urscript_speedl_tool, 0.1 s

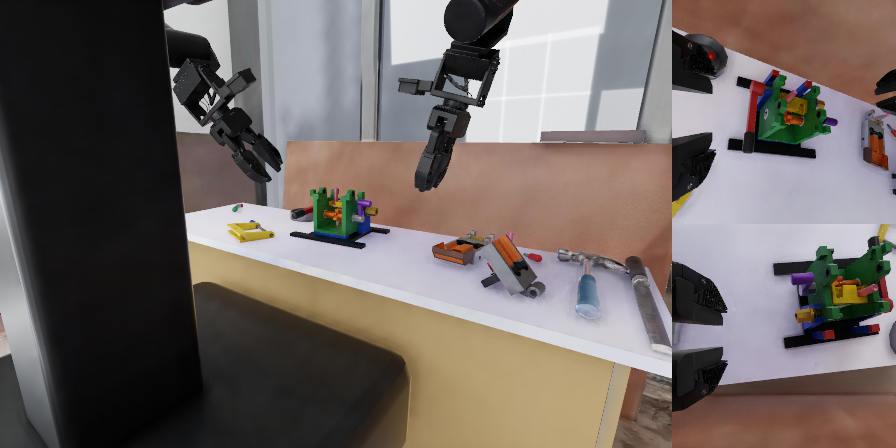R 196 103 748, -23 96 17, 63 2 78, 23. L -150 84 822, 63 77 10, -30 37 -88, 40. Camera 231, 0 25 97, 100 0 0

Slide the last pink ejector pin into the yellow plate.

speedl(in_tool([-0.121, 0.044, 0.003, 0.00, -0.17, 0.16]), a=5) # right
rq_move(179) # right
speedl(in_tool([0.000, 0.000, 0.000, 0.00, 0.00, 0.00]), a=5) # left
rq_move(128) # left
